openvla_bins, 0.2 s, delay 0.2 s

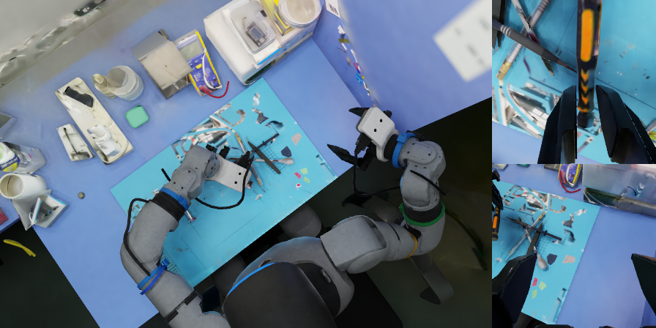R 195 -69 800, -69 -36 63, 54 -83 11, 82. L -62 14 923, 16 11 98, -42 91 -4, 16. Camera 984, 0 -8 -100

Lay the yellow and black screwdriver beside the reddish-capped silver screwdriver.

128 128 128 128 128 128 255 112 133 129 127 131 154 0
